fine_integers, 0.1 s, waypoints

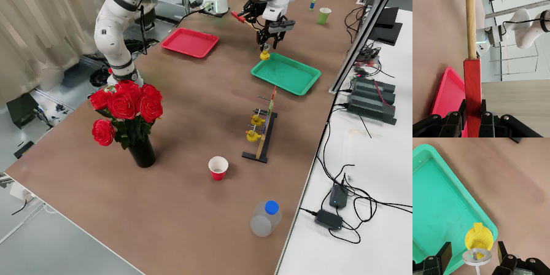R 598 -95 201, -1 -1 -100, -72 -70 1, 65. L 352 104 218, -66 -70 -25, -27 -9 96, 21. Camera 860 -1144 865, -31 50 -81, 87 50 -3
59840,-9475,20082,28864,-12218,-59,6483,35232,10359,21788,16629,-7955,-4366,2066

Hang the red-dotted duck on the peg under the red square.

59394,-9500,19882,28899,-12298,-81,573,35232,10359,21788,16652,-7946,-4291,41
